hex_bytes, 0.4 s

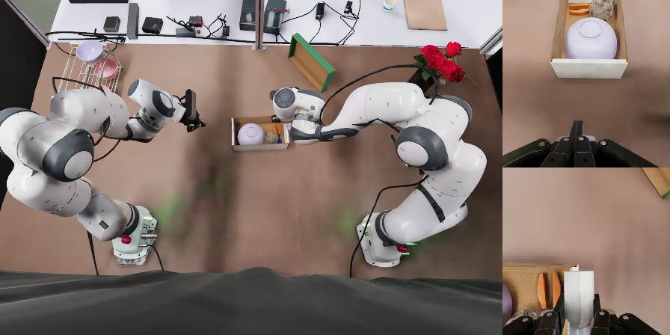R 155 1106 608, 16 94 29, 98 -19 7, 31. L -231 1089 577, 53 85 3, 5 0 -100, 0. Camera 1219, -1 95 32, 100 1 0

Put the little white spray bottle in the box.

83072E7FF8367E77A3FF6800800800800800800FFF
